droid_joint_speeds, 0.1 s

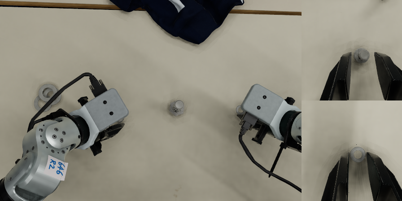R joints -39 -61 29 0 27 39 49, 303 -174 12, 31 49 -81, 85 -53 1, 18. L joints -51 45 -29 -18 -18 70 -46, 295 77 38, 25 -50 -83, -88 -47 2, 26. Camera 241 10 683, 13 0 -99, -3 -100 0

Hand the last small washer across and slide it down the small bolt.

[-0.09, -0.08, -0.11, -0.16, 0.08, 0.24, 0.09, 1.00, 0.00, 0.22, 0.18, -0.16, -0.10, 0.09, -0.15, 0.68]
